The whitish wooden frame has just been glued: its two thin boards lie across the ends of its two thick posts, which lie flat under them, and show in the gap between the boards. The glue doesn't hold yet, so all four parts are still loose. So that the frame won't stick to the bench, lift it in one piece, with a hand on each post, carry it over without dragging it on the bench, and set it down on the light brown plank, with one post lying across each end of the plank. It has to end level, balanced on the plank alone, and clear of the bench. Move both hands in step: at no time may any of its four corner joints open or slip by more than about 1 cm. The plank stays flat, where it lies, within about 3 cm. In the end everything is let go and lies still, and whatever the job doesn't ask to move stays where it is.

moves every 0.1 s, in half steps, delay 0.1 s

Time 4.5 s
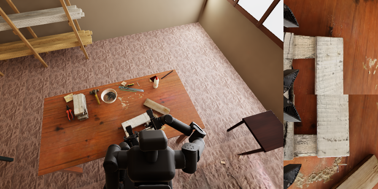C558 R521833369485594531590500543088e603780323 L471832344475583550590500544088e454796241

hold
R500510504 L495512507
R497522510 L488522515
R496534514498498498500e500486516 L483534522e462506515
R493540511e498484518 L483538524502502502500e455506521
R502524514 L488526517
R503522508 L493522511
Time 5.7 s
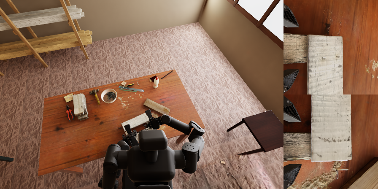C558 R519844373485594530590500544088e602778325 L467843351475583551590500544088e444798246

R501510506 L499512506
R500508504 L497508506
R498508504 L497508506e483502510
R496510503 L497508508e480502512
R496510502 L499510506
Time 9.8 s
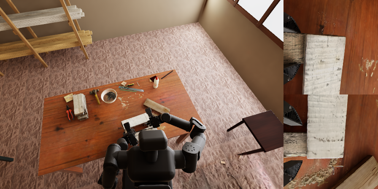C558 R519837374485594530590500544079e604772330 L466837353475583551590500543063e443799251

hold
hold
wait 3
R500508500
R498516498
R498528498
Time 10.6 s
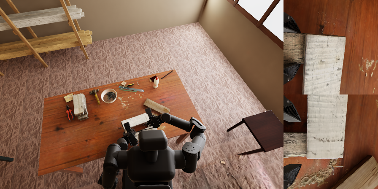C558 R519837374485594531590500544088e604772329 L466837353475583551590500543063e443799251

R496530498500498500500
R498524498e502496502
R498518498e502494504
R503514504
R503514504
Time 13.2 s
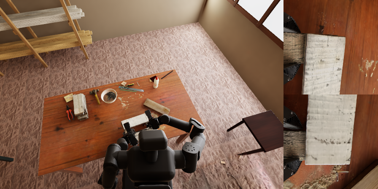C558 R518844373485594529589500545060e603773329 L466836352475583551590501544063e443799251

R501474508502502502490 L504498502
R503478508
R503478508 L502498500e489502509
R501482508502502500490 Le489500509
R501484506e505480513
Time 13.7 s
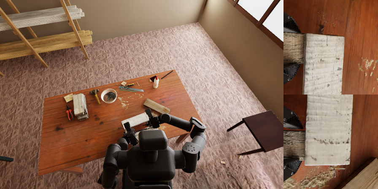C558 R519840374484594530590501544060e604771330 L466836353475583551590500543063e442799251

R501484506e505478513
R503484508 L500500500498502500490
R503486508500502500490
R503490506
R501492506
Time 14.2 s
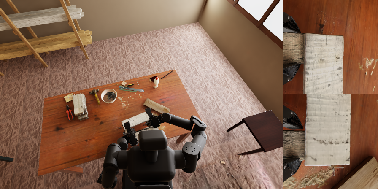C558 R519837374485594529590501544060e605769332 L467836353476583550590500543063e442800252

R501494506
R501494506
R501494506
R501494506
R501496506
R502496504
hold
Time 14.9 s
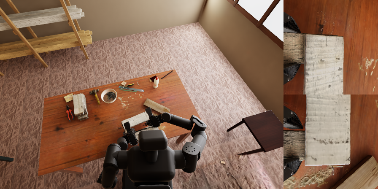C558 R519836375485594530590501543060e605768332 L466836353476583550590500543063e442800252

hold
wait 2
R504500502502502500490 L503500506
R506500503500504500490 L505500511500504500490
R512502503500508498490 L508500519500506500490e500506520
R516504504500510500490 L509500525500508500490
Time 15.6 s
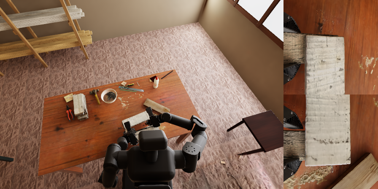C558 R520836376486594531591500541060e605768331 L467836354477583551591501541063e443800254

R519504506500512500490e514488498 L512498534500510498490e496510536
R523504507498512500490e514486500 L514498538502512498490e493510543
R527500511498514500490 L517498546502514500490e489510553
R531502514500516500490 L522498551500518500490
R533502514500518500490 L523498555500518500490
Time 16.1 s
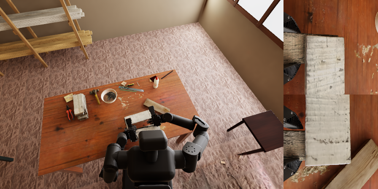C558 R525836379489594532595501530060e608766331 L471836363483583553595500530063e442803263

R531504512500518500490 L521496557502518500490e475504570
R529504512500518500490 L525496557502518500490e465498572
R529504512498516500490e514486500 L525498555502518500490
R531504512498516500490e514482502 L529498556500518500490
R530500516500516498490 L528498554500518500490
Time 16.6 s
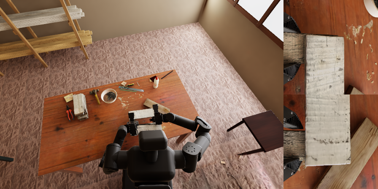C558 R533836382494594533599501514060e612766328 L477836376491583555599501515063e439803280

R530502518500518498490 L527496556502516500490e480488568
R528502516500516500490 L528498554502516500490e478484568
R528504516500516500490 L530496554500518500490
R528504516498516500490 L532496552500518500490
R526504515498516500490e508486503 L530496554502516500490
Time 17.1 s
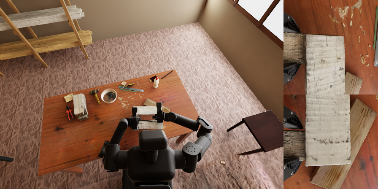C558 R540836387500594534600500500060e614764328 L483836389500583555600501499063e436801296

R528502516500516500490e510482503 L532498552502516500490
R528502518500516500490 L532496552500516500490e494476562
R526502517500516500490 L532496552500516500490e494472564
R526502519500514500490 L532494554500514500490
R526502519500514500490 L532496552502514500490
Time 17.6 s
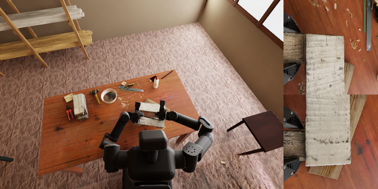C558 R546836391504594534599501487060e615762328 L490836400507583555599500486063e436796309

R526504519500516500490 L534496552502514500490
R524504517500516500490e501486508 L532496550500514500490e501464557
R524504517498514500490e501482510 L534496551500514500490e501460559
R525500523500512498490 L532494552502514500490
R527500525500514498490 L532494552502514500490
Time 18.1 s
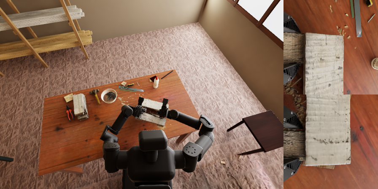C558 R553836396508594533596501473060e615760329 L499836413515583553596500473063e438788323

R526502521500514500490 L534494552502514500490
R521500523500512500490 L534496551502512502490
R521500525500512500490e497486512 L534494549500512500490
R517500522500512500490e497484512 L533494544500512500490e519456543
R515498522502510500490 L527492544502510500490
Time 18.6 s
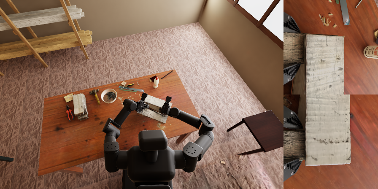C558 R559836401513594531592500461060e615759330 L507837424521583551592500462063e443779334

R512500518500508500490 L522494537502508500490
R510504513500506500490 L520496531502506500490
R510502513500506500490 L521498529502506500490
R510504513500506500490e495488509 L521500527502506500490
R505502511e497484512 L514498518
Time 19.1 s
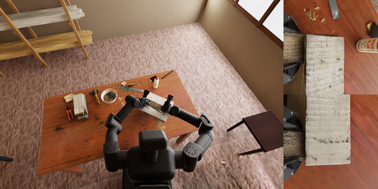C558 R562837405514594530589501455060e614757331 L512837432525583549589500455063e447771341

R505504511 L512500516502504500490
R505506509500502498490 L514502516e508476515
R505508507 L514502516e510474515
R500506504 L506498513502502502490
R500508502500502500490 L503502508
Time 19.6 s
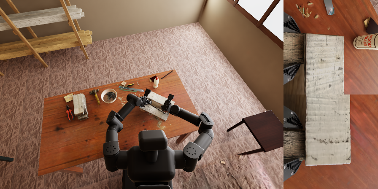C558 R564838407516594530588500453060e614755333 L514838435526583549588500453063e450767344

R500510502 L507504507
R500512502e497490508 L507506507500502498490
R500512500e497488508 L507504507
R502508502 L505502507
R500508502 L505504505
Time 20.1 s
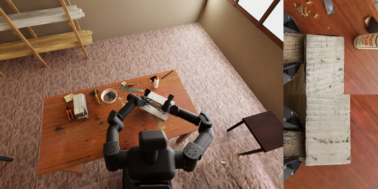C558 R564839408516594530588500452060e613754334 L515840436526583549588500452063e451766344

R498508500 L504502502
R498506500 L504500502
R498504500 L504498502
R498504500 L504498502
R500504500 L504498500
R500504498 L506498501
L504498500
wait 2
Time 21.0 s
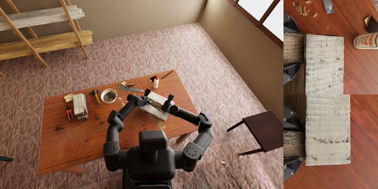C558 R565840408516594530588500452060e613755334 L515840437526583549588500452063e451766345

hold
R498500500500500500528 L502500500500500500527
R498500500500500500528 L502500500500500500527
R498500500500500500526 L500500500500500500524
R500502498500500500512 L496504500500500502511
L496504498
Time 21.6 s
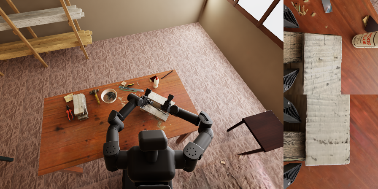C558 R564840408516594530588500452086e613755334 L516839437527583549588500452087e452766345

L496504498
L498504498
hold
R501486494 L495490491
R497472490 L490476483
R492442485 L485448472
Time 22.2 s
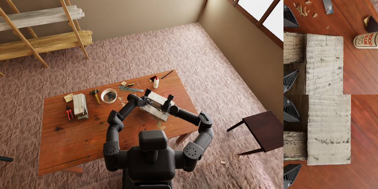C558 R564839407516594530588500452088e613754333 L515839436526583549588501452088e450767344

R486420480 L480430463
R486416482 L480428465
R488424484 L484436468
R493454493 L492464481
R496482502e503482504 L498486496
